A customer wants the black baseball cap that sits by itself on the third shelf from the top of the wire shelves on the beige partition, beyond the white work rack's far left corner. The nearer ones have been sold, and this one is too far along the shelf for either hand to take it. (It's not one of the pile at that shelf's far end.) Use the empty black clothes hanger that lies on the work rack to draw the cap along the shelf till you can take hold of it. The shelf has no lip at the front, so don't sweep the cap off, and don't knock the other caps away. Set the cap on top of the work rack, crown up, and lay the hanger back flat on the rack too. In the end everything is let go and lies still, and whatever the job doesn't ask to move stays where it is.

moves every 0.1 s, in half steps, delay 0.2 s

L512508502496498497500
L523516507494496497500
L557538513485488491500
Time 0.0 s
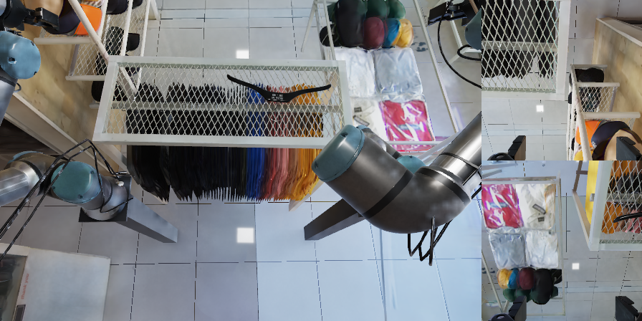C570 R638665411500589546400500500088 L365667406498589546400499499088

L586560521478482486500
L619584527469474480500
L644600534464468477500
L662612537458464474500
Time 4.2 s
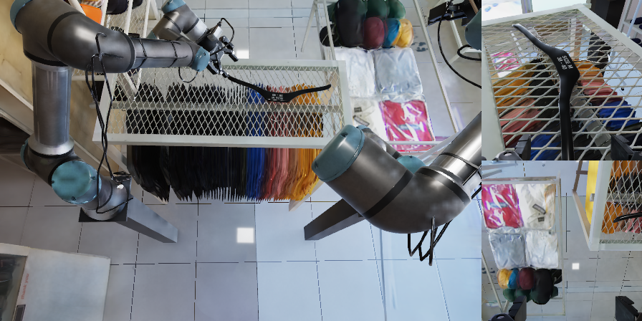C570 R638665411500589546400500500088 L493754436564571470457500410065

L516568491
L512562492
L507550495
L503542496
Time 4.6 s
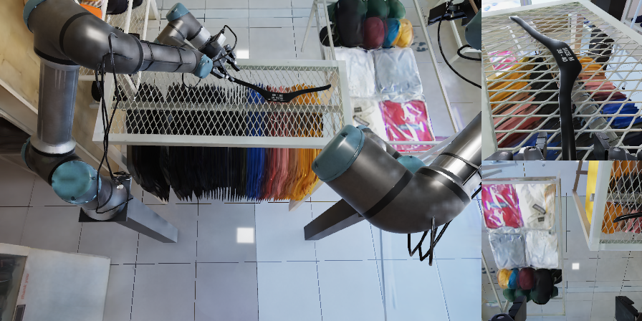C570 R638665411500589546400500500088 L496762435564571470457500410050

L500528498500500502460
L498520498500500502460
L498512498498500502460
L498506500
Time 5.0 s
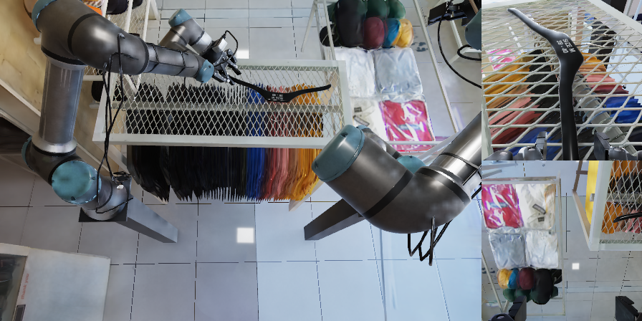C570 R638665411500589546400500500088 L496767435564571470457500410050

L500504500500500500460
L500502500500500500472
L500500500500498500482
L500500500500498500482
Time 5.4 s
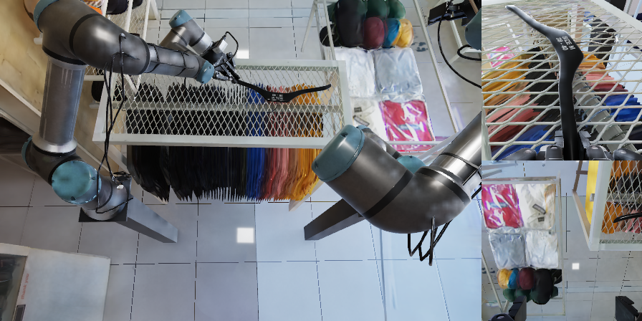C570 R638665411500589546400500500088 L496767435564571469457500410018

L498500500500498500482
hold
hold
hold
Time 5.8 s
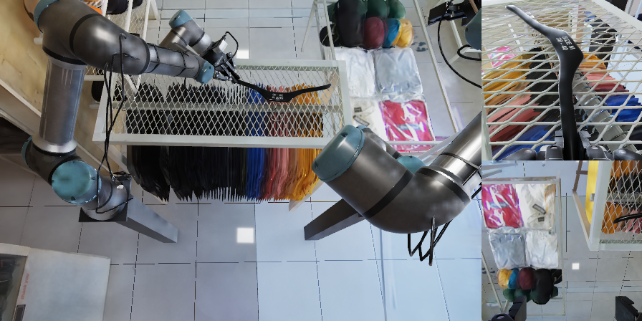C570 R638665411500589546400500500088 L496767435564571470457500410018

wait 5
L498488502
L498476502
L495444507
L492414511
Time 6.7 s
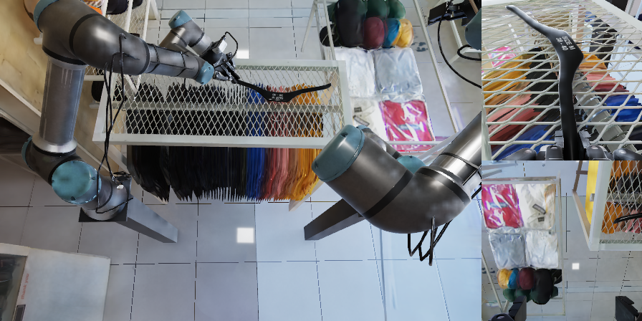C570 R638665411500589546400500500088 L496767435564571470458500409018

L478404530500488500490
L466402548500478500490
L445424575498460502490
L428444596496446501490
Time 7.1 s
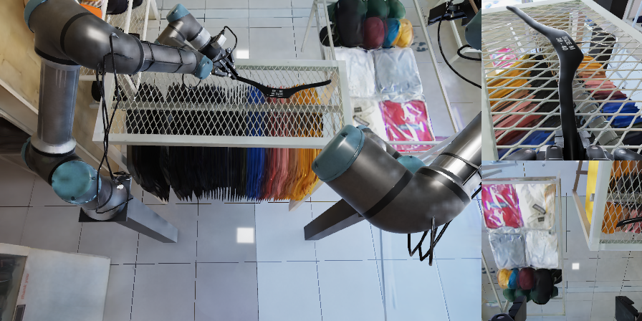C570 R638665411500589546400500500088 L495758436564571471460499408018

L417464612496436501490
L409474621496430501490
L406480626495426503490
L404482628493424503490
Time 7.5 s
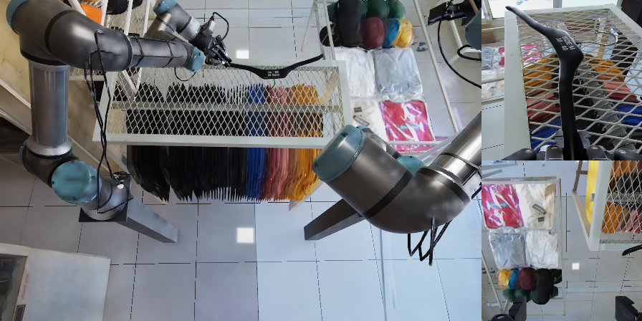C570 R638665411500589546400500500088 L486753448569571485481497402018

L402482630493424503490
L402482630494424501490
L400484629494424501490
L400486629496424501490
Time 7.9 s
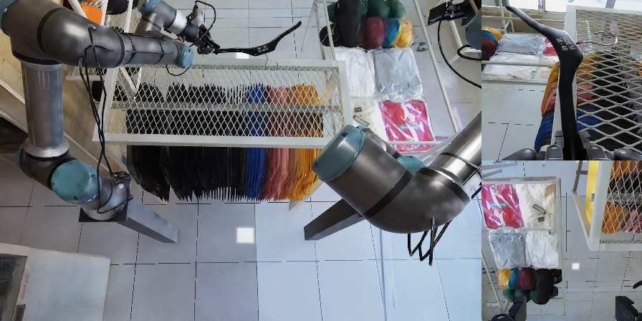C570 R638665411500589546400500500088 L475751463569572505513495401018

L400488629495424503490
L399488631495424503490
L397494633495424503490
L397500633493426503490
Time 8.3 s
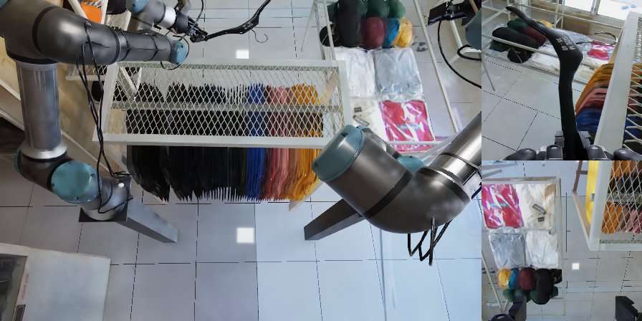C570 R638665411500589546400500500088 L463750479563573525543493410018

L395510634493428503490
L392518636496428501490
L390530638496432501490
L387540639496432501490
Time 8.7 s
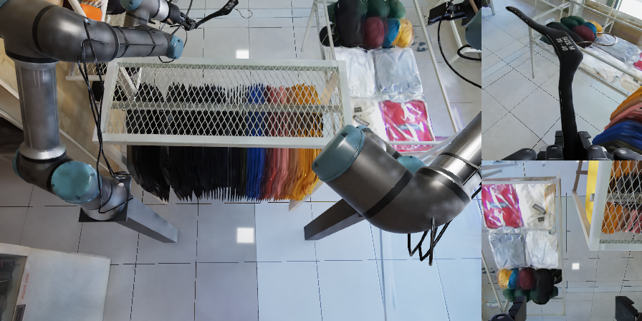C570 R638665411500589546400500500088 L450750494552575540569491428018

L383552640495436503490
L381562642495438503490
L378576644495440503490
L376586645495442503490
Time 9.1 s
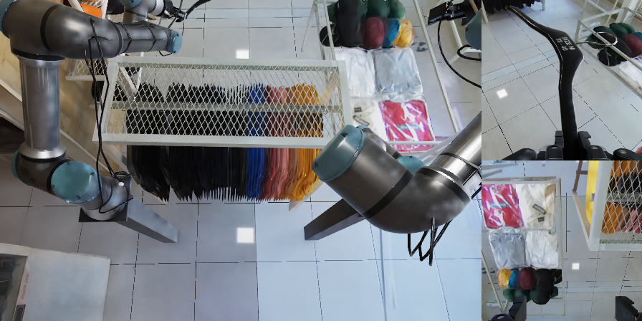C570 R638665411500589546400500500088 L437756511538576552586491450018

L374596647495442503490
L372602646496444501490
L371606648496444501490
L371608648496446501490
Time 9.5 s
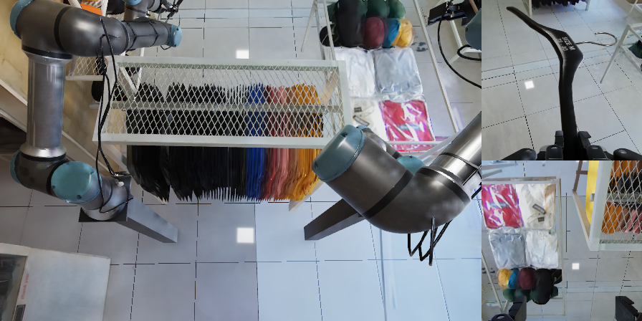C570 R638665411500589546400500500088 L422766528524578558596491472018

L371608648495446503490
L370608646495446503490
L373606642495446503490
L375604641495448503490
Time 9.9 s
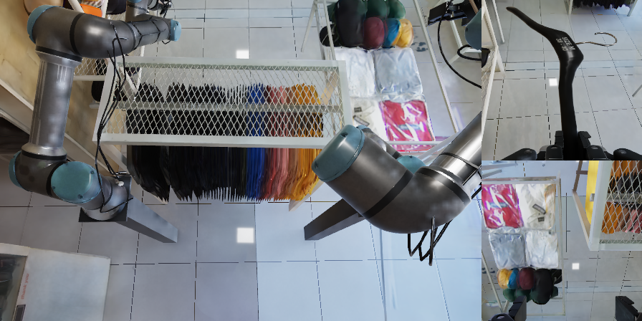C570 R638665411500589546400500500088 L407779546510579560600492495018

L386594625498454502490
L399584609498458502490
L421564582498468502490
L441548562498476502490
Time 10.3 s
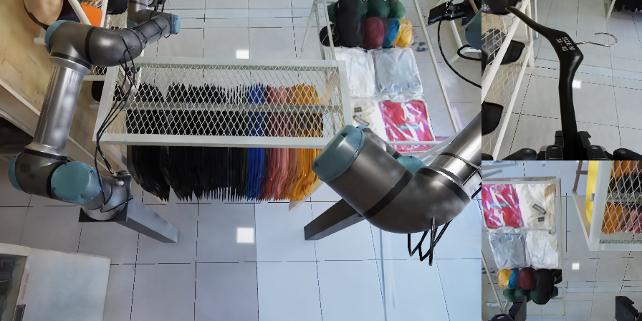C570 R638665411500589546400500500088 L393791563496580560598493516018

L462530539498486502490
L477518522500492500490
L488508512
L493504505
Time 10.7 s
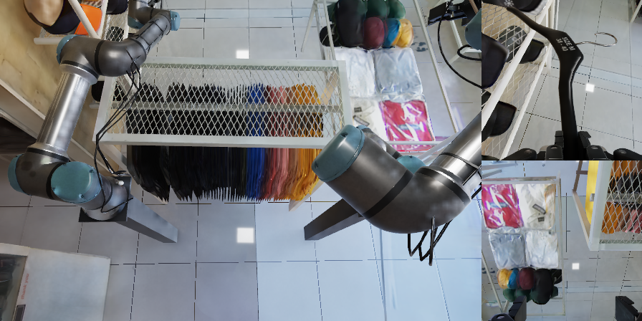C570 R638665411500589546400500500088 L387797570490581558596493525018

L495500503
L496500501
hold
hold
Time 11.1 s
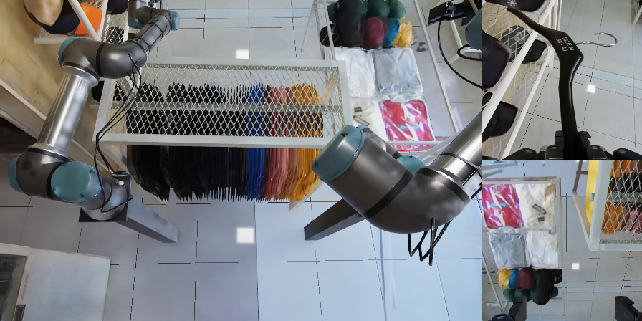C570 R638665411500589546400500500088 L386797570490581558596493526018

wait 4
L494502501
L484504499498498500490
L462508499
L444514497498494500490
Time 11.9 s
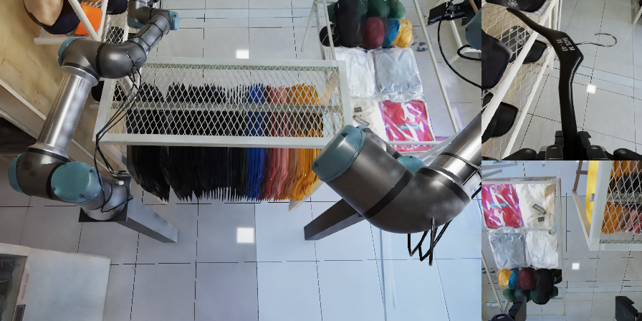C570 R638665411500589546400500500088 L385797570490581558596493526018

L425518496498494500490
L413520495498492500490
L409522495498492500490
L407522494498492500490
